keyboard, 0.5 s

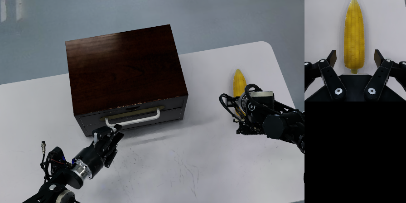R 308 1081 472, 9 89 45, 99 -11 1, 77. L -100 995 332, 53 37 76, -10 -87 49, 31. Camera 1155, 0 92 40, 100 0 0

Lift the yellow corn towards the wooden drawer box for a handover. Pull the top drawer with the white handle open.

R> d2 f16 w6 x1 L> d6 f3 w8 x1
